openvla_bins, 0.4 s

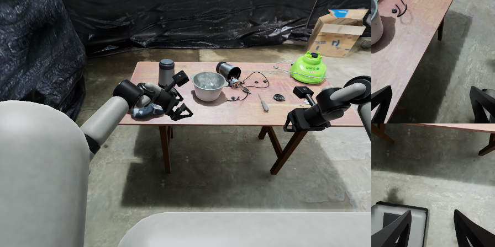R 369 16 630, -13 38 92, 99 -4 15, 49. L -2 -64 684, 72 22 66, 38 67 -63, 89. Base. Camera 636, 1 -70 -72

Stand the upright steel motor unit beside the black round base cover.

128 128 128 128 128 128 138 128 128 128 128 128 128 252 144 130 130
